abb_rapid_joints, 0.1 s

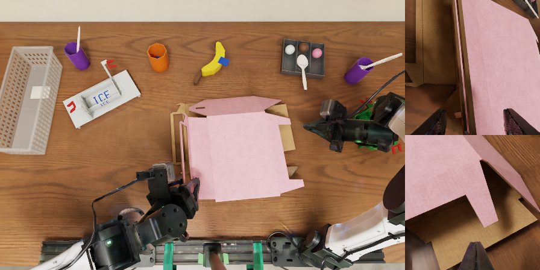R joints -27 107 65 -57 -56 -102, 322 -263 101, 30 78 -55, 93 -37 -2, 0. L joints -68 39 20 -21 -27 -67, 163 62 136, 69 -45 -57, -4 -81 58, 45. Camera 61 33 788, 33 -1 -94, 0 -100 1
T_ROB_R: MoveAbsJ [-27.0,107.2,64.7,-57.3,-56.3,-101.6], vmax, fine, tool0;
T_ROB_R: g_MoveTo 0.0;
T_ROB_L: MoveAbsJ [-68.2,38.7,20.3,-21.4,-26.6,-66.6], vmax, fine, tool0;
T_ROB_L: g_MoveTo 45.0;

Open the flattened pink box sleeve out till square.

T_ROB_L: MoveAbsJ [-68.1,38.3,19.5,-21.1,-26.2,-66.1], vmax, fine, tool0;
T_ROB_L: g_MoveTo 44.8;
